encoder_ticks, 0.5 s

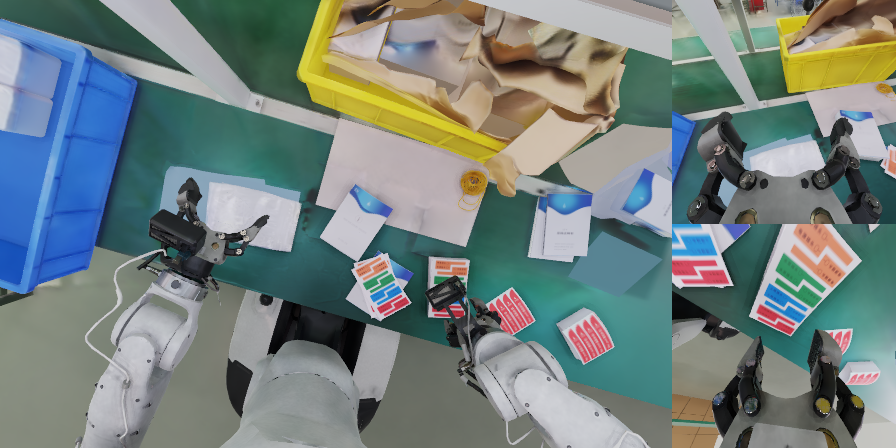R joints -4 -17 -26 -132 -24 20 67, 223 -258 73, 2 -1 -100, 73 -68 2, 65. L joints 128 -78 -93 -136 79 -3 -16, 349 237 207, 94 -16 -29, -17 -98 -1, 120. Camera 408 65 782, -10 -1 -100, 28 -96 -1
2003,1853,1756,547,1778,2271,2808,65,3506,1163,993,495,2948,2010,1868,120

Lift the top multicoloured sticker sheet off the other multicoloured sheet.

1935,1660,1810,545,1798,2469,2847,50,3506,1163,993,495,2948,2010,1868,120
